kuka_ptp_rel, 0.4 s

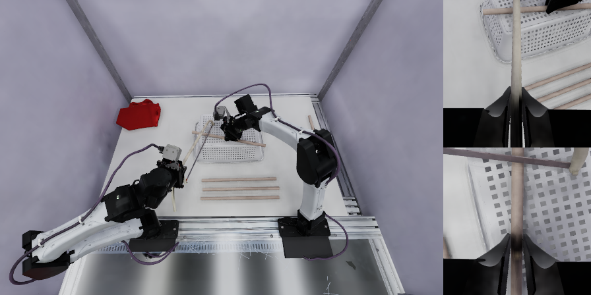R joints 31 113 89 -33 -30 -36, 379 -2 124, 17 68 -71, 97 -24 0, 14. L joints -61 33 39 -35 -37 -20, 181 162 225, 86 -33 -39, -34 -94 4, 10. Camera -114 14 860, 51 1 -86, -1 -100 -2

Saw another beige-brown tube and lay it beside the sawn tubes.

R: PTP_REL {A1 -0.06, A2 -0.68, A3 -0.82, A4 0.74, A5 -0.37, A6 -0.22}
R: GRIP(0.0)
L: PTP_REL {A1 3.41, A2 7.81, A3 1.90, A4 5.34, A5 1.43, A6 0.60}
L: GRIP(0.0)
